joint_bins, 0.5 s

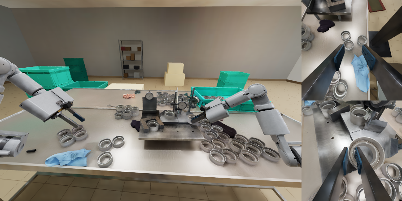R joints -27 59 76 -77 77 105 -40, 555 -268 138, 27 64 -72, 92 -40 0, 14. L joints -161 -63 109 -85 -90 119 37, 450 346 203, 1 -62 -78, -100 -1 -1, 39. Torso joints 28. Base. Camera 48 1 512, 90 -1 -43, -1 -100 1

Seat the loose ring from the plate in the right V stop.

136 138 123 152 118 121 114 0 128 128 128 128 128 128 128 103 128 128 128 128
